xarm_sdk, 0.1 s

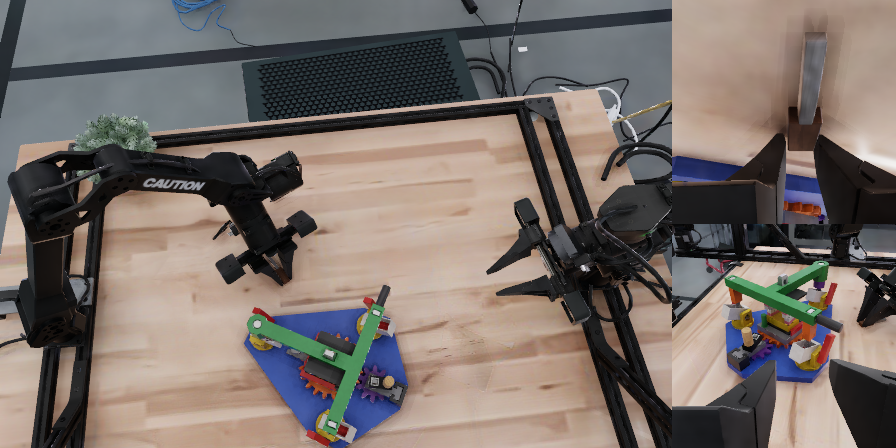R -45 -235 186, -19 92 -33, 98 20 0, 29. L 53 84 15, -53 -29 -80, 49 -87 -1, 13. Camera -247 8 884, 41 -3 -91, -10 -99 -2
right.set_servo_cartesian([-44.7, -234.6, 186.3, -179.7, -70.4, 101.4])
right.set_gripper_position(309)
left.set_servo_cartesian([52.6, 84.1, 14.8, -179.4, 37.0, 29.4])
left.set_gripper_position(142)

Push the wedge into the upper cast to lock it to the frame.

right.set_servo_cartesian([-44.7, -234.6, 186.3, -179.6, -70.3, 101.5])
right.set_gripper_position(307)
left.set_servo_cartesian([52.5, 83.3, 23.6, -179.8, 36.9, 28.8])
left.set_gripper_position(23)
